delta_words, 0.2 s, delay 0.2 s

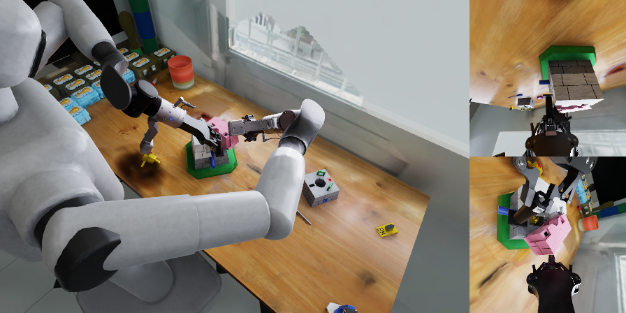R 22 630 623, -60 64 49, -12 -67 74, 0. L -59 569 526, 68 72 15, -22 1 98, 20. Camera 735, 0 78 62, 100 0 0

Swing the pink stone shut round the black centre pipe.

R right 0 tipaway 0 L left 3 up 1 away 4 tipaway 0 close 20
